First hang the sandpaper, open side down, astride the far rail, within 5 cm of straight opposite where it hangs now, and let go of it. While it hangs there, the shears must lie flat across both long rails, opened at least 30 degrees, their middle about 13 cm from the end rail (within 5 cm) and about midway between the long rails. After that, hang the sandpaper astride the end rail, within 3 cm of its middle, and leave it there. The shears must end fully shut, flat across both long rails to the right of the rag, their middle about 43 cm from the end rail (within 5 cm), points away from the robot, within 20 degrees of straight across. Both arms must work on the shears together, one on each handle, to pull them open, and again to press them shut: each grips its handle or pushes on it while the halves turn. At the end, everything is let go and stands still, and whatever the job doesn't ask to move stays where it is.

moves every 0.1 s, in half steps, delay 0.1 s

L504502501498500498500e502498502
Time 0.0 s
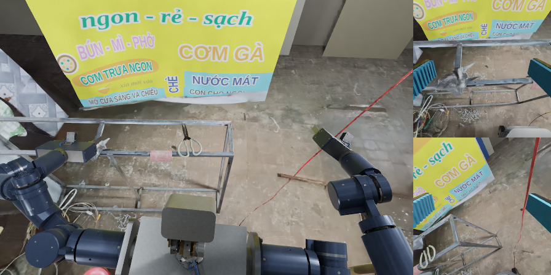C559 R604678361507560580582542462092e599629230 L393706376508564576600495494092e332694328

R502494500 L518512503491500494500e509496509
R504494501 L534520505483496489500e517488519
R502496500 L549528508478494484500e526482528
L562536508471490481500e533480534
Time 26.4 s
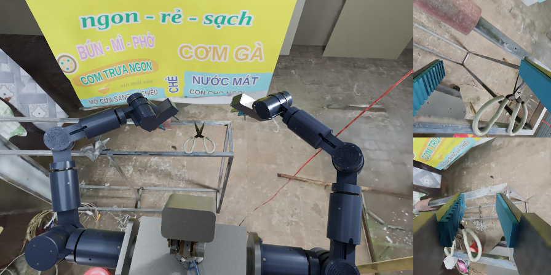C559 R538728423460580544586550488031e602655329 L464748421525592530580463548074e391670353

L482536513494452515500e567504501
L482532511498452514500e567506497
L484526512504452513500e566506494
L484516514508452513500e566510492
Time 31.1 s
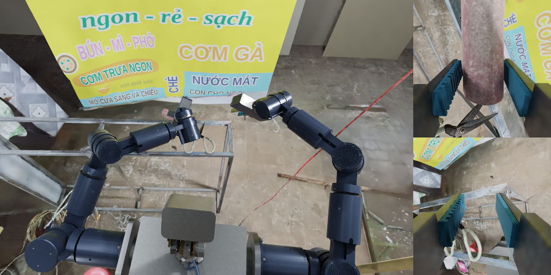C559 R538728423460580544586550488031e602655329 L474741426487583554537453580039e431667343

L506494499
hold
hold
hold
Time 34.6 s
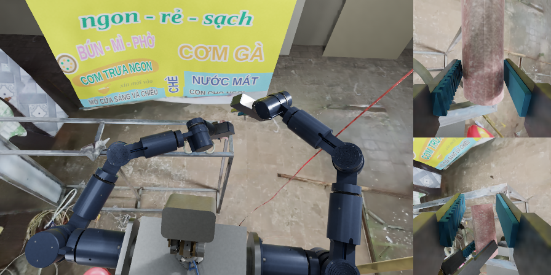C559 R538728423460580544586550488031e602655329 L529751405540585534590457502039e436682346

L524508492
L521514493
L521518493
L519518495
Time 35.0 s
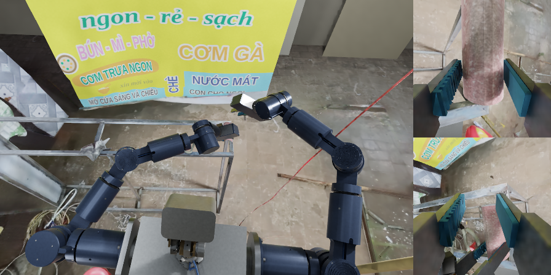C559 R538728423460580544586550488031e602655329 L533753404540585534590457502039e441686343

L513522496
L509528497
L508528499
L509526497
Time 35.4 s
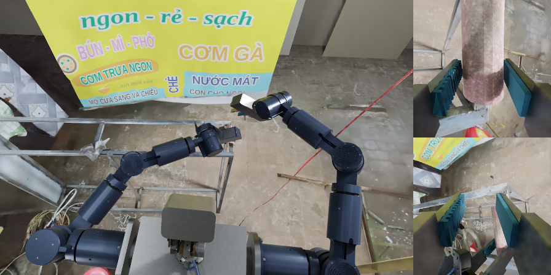C559 R538728423460580544586550488031e602655329 L536759403540586534590457502039e445690341

L506516499
L506516501
L506524499e504516499
L509528497e507518497
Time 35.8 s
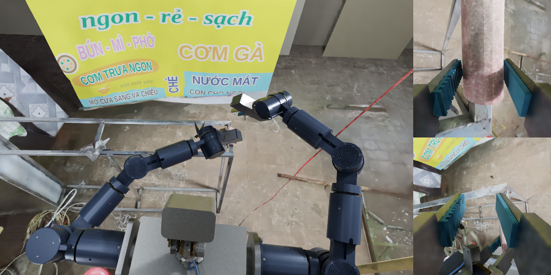C559 R538728423460580544586550488031e602655329 L537763404540585534591458502039e447693340

L506518499
L502506498500500498525e495500505
L500500500500500498525e493496507
L498500502500500500508
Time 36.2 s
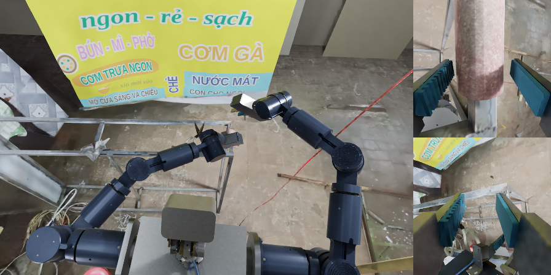C559 R538728423460580544586550488031e602655329 L538766402540585533590457501060e448696339

hold
hold
hold
L488474500
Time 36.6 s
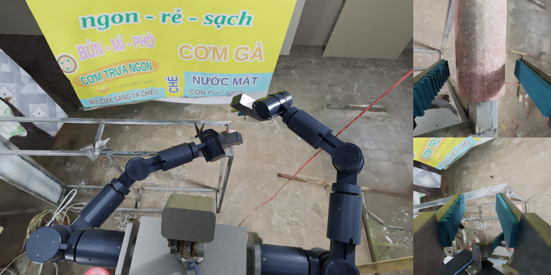C559 R538728423460580544586550488031e602655329 L538766403540585533590457502065e446693341

L474448500
L463440504502502498494
L459444504500504498494
L453450503499510496484
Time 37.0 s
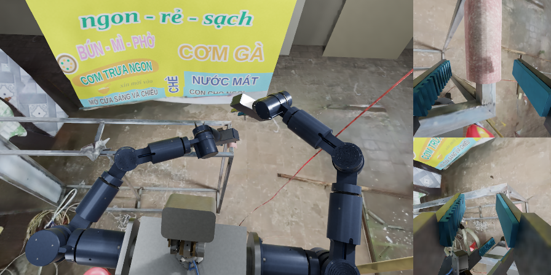C559 R538728423460580544586550488031e602655329 L532757402541585533590457500060e437685345

L447458500499514494485
L443460499499514494481
L446460497499514492484
L469476501499508496500
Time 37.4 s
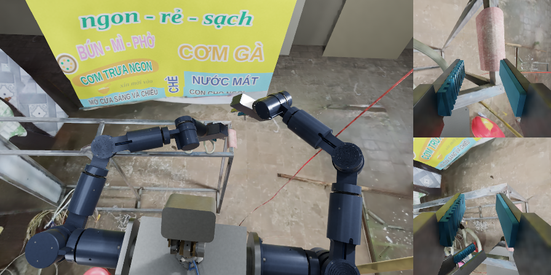C559 R538728423460580544586550488031e602655329 L521748401548584527588453491033e422678351

L491492503
hold
hold
hold
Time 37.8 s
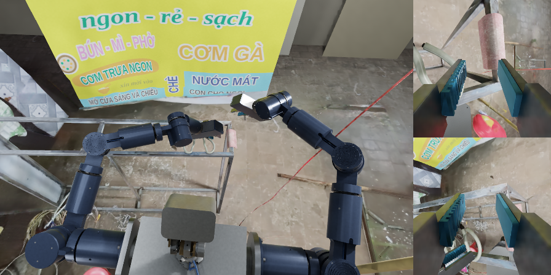C559 R538728423460580544586550488031e602655329 L518746402549583526587452490031e415677353

hold
L489502502e487498504
L462506510500502498500e458498511
L427510515500504498500e422500518
L399512512500504498500e394504518
L384514504501506496500e375508510
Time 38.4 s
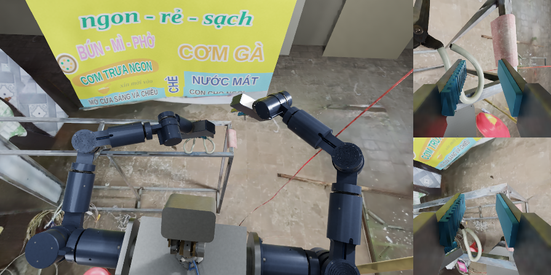C559 R538728423460580544586550488031e602655329 L507747403550583524586451487031e404677355

L382514493501508496500e368514501
L389514482499508494500e374518490
L405512473499506494500e387518482
L427508474501504494500e412516480
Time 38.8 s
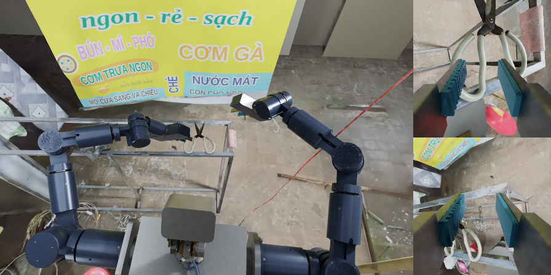C559 R538728423460580544586550488031e602655329 L481751399555581521583448481031e377680355

L458504483e448510486
L485500496e483504495
hold
hold
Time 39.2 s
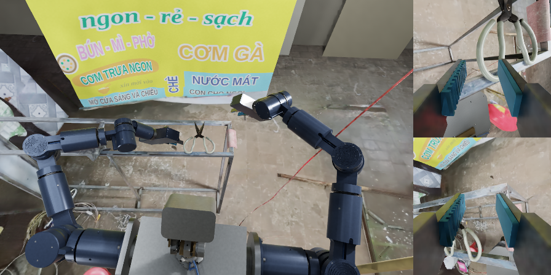C559 R538728423460580544586550488031e602655329 L476751396557580521582447480031e368681352

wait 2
R488518486498494500500e501506504
R461558451496474497500e512520512
R437594415496454497500e523536520
R426604391496448501500e527544523
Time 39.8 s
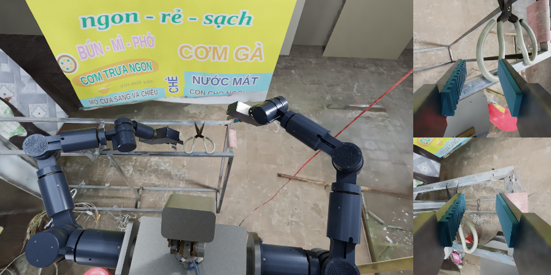C559 R532737414455582536588548500031e603657330 L476751396557580521582447480031e368681352

R432586390495452503500e525540520
R457550426497470504500e516528513
R484518473500490502500e507510505
R499504496
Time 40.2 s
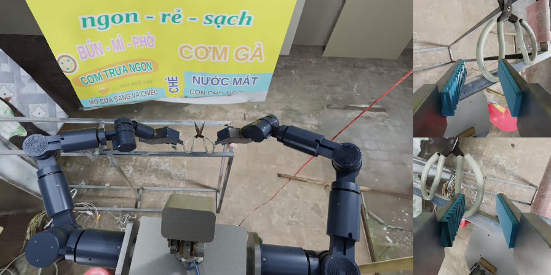C559 R520751395445581520583550524031e608664334 L476751396557580521582447480031e368682353

hold
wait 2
R493510505 L506510503498502500500
R489518508 L511520508498504500500
R487520508500498498500 L513522508500504498500
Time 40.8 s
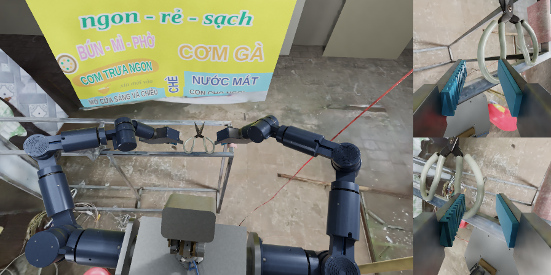C559 R519753396445581520583550524031e607665334 L476753397557580520582447480031e368683353

R487520508 L513520508500504498500
R487518506 L511518508500504500500
R491510503 L508512503
R494510501 L508510501
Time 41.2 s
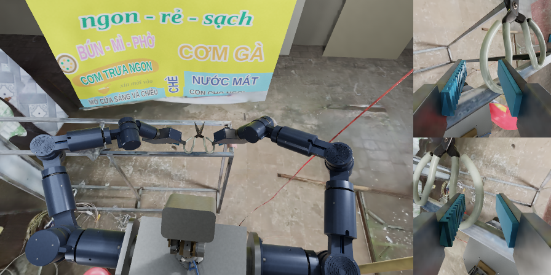C559 R517756398446582520583549525031e604668336 L478757399558579518581446477031e371686355

R493514503 L510512502
R491514503 L510514502
R491512503 L508512501
R493510503 L508510501
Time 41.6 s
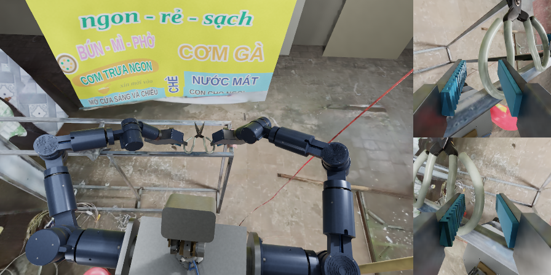C559 R515759398446582520583549525031e602670337 L480759399558579518581446477031e372687355

R493510503 L508510501
R494508501 L508508503
R496506501 L506506503
R498504502500500500469 L502504500500500500469
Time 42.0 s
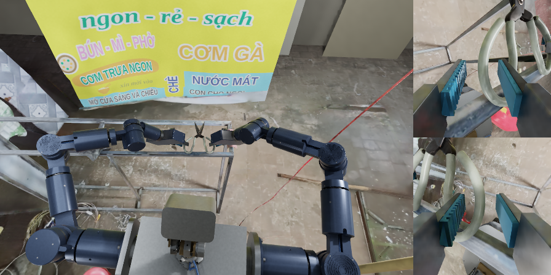C559 R514761399446582520583549525031e601671338 L482761400558579518581446477031e374688356

R500502500500500500469 L500502498500500500469
R500500500500500500488 L502500500500502500488
R500500500500500500489 L500500500500502500490
R500500498498500500489 L500500498500500500490
